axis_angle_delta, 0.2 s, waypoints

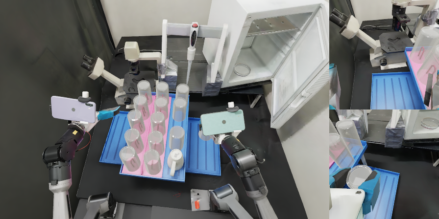R 274 -227 285, 81 4 -58, 6 -100 2, 55. L 356 246 337, 87 -20 -44, -22 -98 0, 116. Camera -124 -20 993, 56 -1 -83, -4 -100 -1

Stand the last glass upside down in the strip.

right position: 0.9 5.0 7.0; rotation: -0.01 -0.40 0.92 10.1; gripper: 1.4
left position: 0.0 0.0 0.0; gripper: 11.6
